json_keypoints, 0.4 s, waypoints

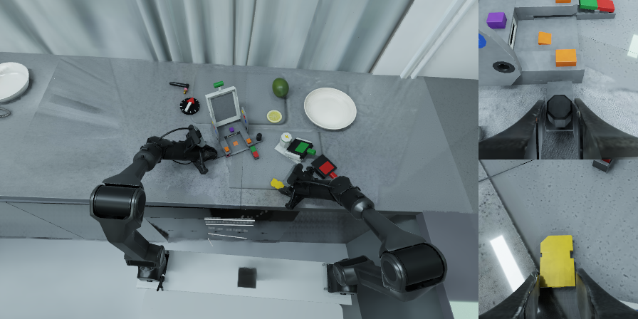R 247 -106 16, 31 60 -74, 89 -46 0, 27. L 350 142 29, 35 -68 -64, -89 -46 0, 18. Camera -115 28 873, 47 2 -88, 6 -100 1
{"right": {"points": [209.4, -177.6, 104.9, 226.2, -95.4, 16.0, 267.6, -116.9, 16.2]}, "left": {"points": [307.2, 223.6, 106.1, 332.7, 133.4, 28.8, 366.4, 150.8, 28.9]}}

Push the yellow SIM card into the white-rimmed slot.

{"right": {"points": [227.2, -118.1, 175.6, 274.6, -48.5, 89.5, 289.6, -61.6, 89.5]}, "left": {"points": [307.5, 225.2, 104.9, 341.6, 139.4, 27.6, 359.3, 148.7, 27.7]}}
